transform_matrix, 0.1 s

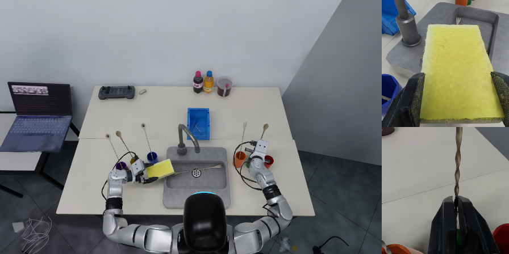R 419 -281 128, 85 -28 -45, -31 -95 -1, 5. L 291 199 135, 33 -86 -39, -93 -37 2, 58. Camera -86 32 1086, 54 1 -84, 0 -100 -1
right matrix: 0.430 -0.313 0.847 0.419 -0.147 -0.950 -0.276 -0.281 0.891 -0.006 -0.454 0.128; gripper: 0.005
left matrix: 0.158 -0.930 0.333 0.291 -0.359 -0.368 -0.858 0.199 0.920 0.016 -0.392 0.135; gripper: 0.058

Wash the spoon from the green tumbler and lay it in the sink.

right matrix: 0.433 -0.306 0.848 0.421 -0.138 -0.952 -0.273 -0.279 0.891 0.001 -0.454 0.129; gripper: 0.000
left matrix: 0.158 -0.930 0.333 0.291 -0.358 -0.368 -0.858 0.199 0.920 0.017 -0.391 0.135; gripper: 0.035
